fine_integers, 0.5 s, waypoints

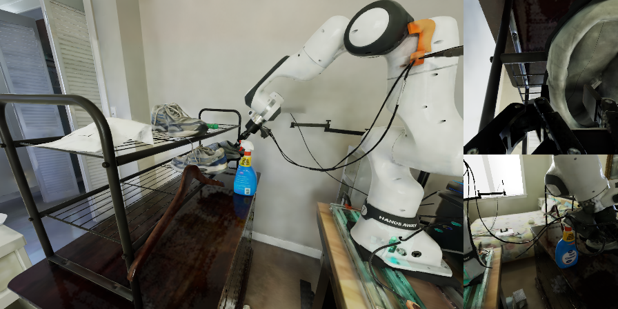R 608 -269 211, 60 2 -80, -2 100 2, 41. Camera 324 576 405, 34 -90 -28, -93 -36 4
60849,-26896,21103,-133,25000,270,4108

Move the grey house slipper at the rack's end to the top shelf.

61937,-27766,19408,-118,25142,34,125
